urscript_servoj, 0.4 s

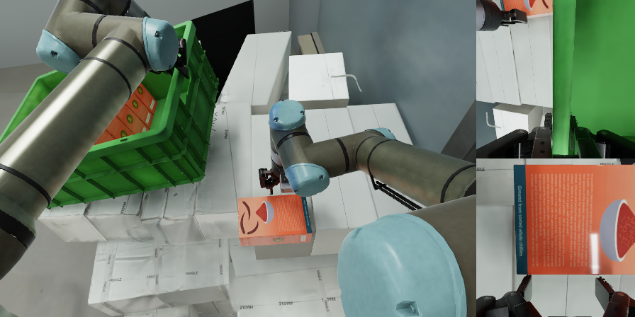R joints 107 -70 109 -131 -91 12, 493 -24 63, 2 0 -100, -10 99 0, 74. L joints 77 -82 84 -112 -105 -17, 631 231 372, 26 -31 -91, 0 95 -33, 20. Camera 5 -5 874, 59 12 -80, 8 -99 -10
servoj([1.8643, -1.2187, 1.9013, -2.2816, -1.5872, 0.2073]) # right
rq_move(39) # right
servoj([1.3425, -1.4297, 1.4620, -1.9555, -1.8314, -0.3033]) # left
rq_move(196) # left

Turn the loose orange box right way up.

servoj([1.9814, -1.4520, 2.2280, -2.6301, -1.6688, 0.3142]) # right
rq_move(40) # right
servoj([1.2206, -1.4127, 1.5683, -2.0580, -1.6810, -0.3826]) # left
rq_move(254) # left
